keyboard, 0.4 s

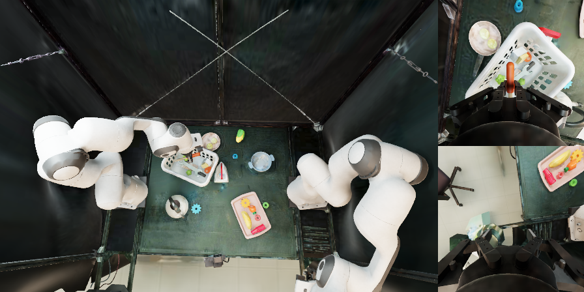R 344 1156 -190, 0 100 0, 20 0 98, 85. L -172 1237 407, 3 100 -1, 28 -2 -96, 18. Camera 1377, -1 94 35, 100 1 0

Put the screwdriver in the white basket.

L> a4 f48 s4 x18
